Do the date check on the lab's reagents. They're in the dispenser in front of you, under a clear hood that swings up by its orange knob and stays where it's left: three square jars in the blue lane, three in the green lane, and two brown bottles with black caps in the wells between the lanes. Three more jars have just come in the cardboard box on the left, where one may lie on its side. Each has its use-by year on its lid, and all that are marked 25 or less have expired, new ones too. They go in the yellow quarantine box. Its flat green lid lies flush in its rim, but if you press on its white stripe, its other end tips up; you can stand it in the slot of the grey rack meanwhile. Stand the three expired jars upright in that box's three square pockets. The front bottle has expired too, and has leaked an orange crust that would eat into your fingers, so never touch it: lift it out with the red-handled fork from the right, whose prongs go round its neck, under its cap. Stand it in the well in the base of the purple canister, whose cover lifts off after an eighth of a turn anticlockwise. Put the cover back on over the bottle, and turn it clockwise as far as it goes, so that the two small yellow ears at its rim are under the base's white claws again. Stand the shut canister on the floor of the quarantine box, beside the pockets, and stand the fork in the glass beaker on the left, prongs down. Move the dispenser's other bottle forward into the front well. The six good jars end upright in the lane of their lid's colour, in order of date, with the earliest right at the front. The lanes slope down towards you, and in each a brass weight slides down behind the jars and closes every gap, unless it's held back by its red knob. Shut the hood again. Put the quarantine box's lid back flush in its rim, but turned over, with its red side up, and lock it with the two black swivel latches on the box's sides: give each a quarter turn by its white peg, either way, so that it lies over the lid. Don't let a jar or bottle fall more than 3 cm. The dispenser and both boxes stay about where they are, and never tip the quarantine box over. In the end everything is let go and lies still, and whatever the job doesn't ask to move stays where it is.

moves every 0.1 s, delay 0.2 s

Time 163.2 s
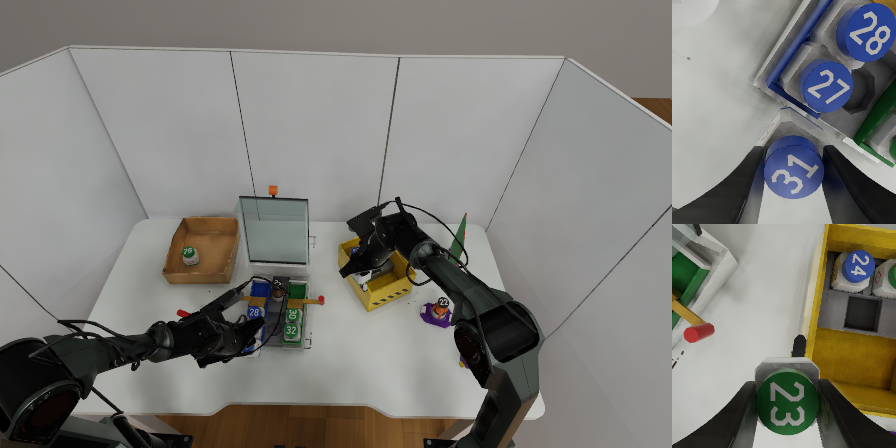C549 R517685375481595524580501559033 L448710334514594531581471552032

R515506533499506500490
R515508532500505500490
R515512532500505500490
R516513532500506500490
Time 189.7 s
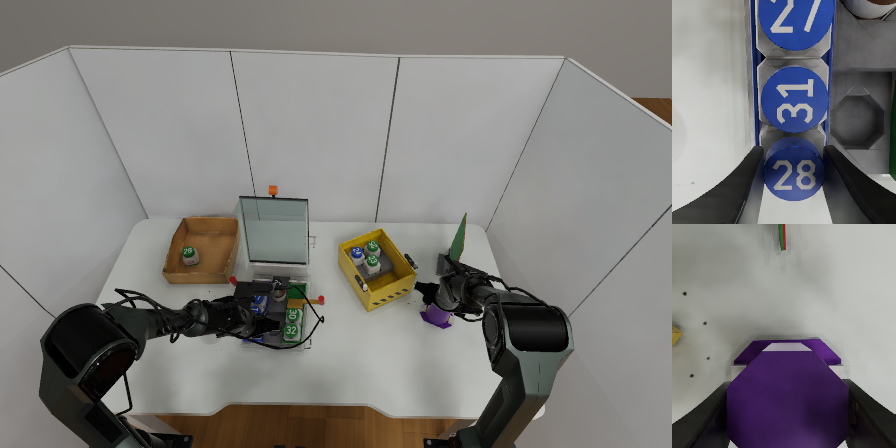C549 R572717369514595529588502452057 L449715348501594534600500498032

R500500500499522499490
R501500501499522499490
R501500500499521499490
R501500500499521499490
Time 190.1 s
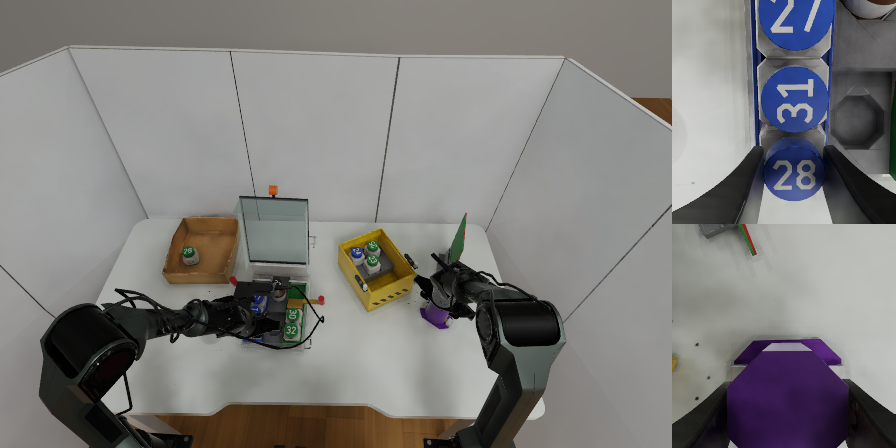C549 R572717369520595525574502432057 L449715348501594534600500498032

R501500499499521499490
R500500499499521499490
R500500499499520500490
R500500499499514499490
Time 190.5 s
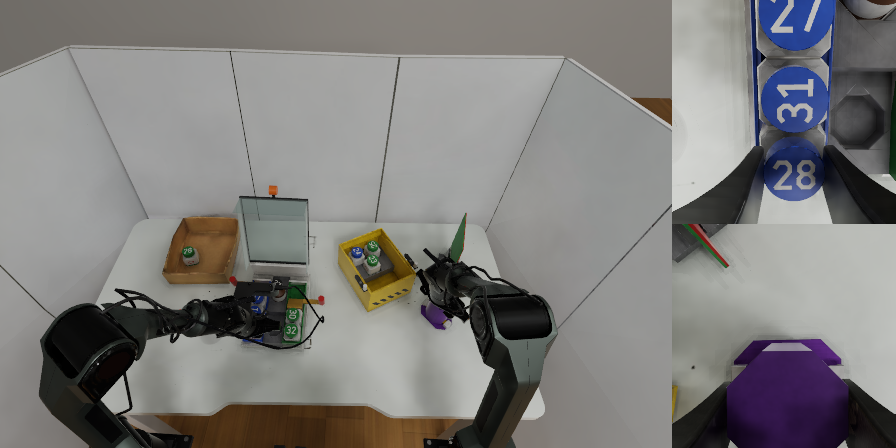C549 R573717370524595520558502419057 L449715348501594534600500498032

R500500499499508499490
R500500499499503499490
hold
hold
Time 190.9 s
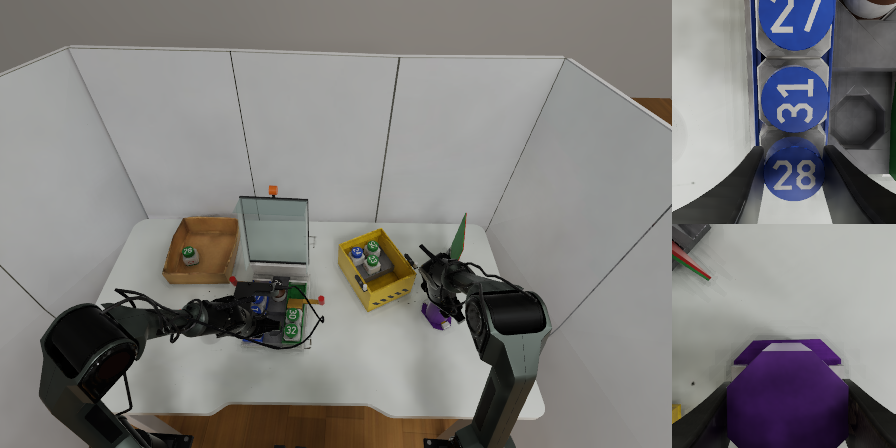C549 R573717370527595516546502411057 L449715348501594534600500498032

R500488500 L500500499500500500514
R500475499 L500500499500500500510
R497466499500492499490 L500489497500500500508
R495459501501484500490 L501477494
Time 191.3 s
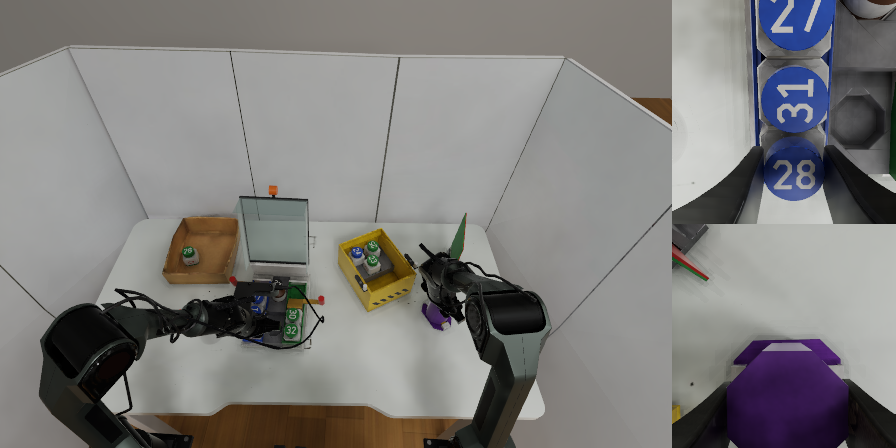C549 R573717369528595514545500411057 L449715348501594534600500498037

R494459504503480500490 L502471508501501499507
R495463504503480500490 L505471523501501498507
R496467503503482499490 L505476532
R496468502503482499490 L503478536500501498508
